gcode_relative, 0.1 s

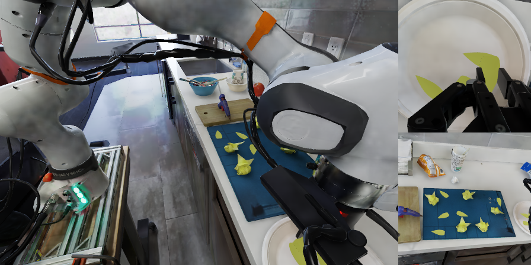R 524 -384 62, -1 4 -100, -13 99 4, 24. Camera 289 -535 451, 17 82 -55, 97 -22 -4

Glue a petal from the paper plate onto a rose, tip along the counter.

G91 G1 X1.5 Y13.4 Z-0.1 A0.0 B-0.1 C-2.7 S0.0
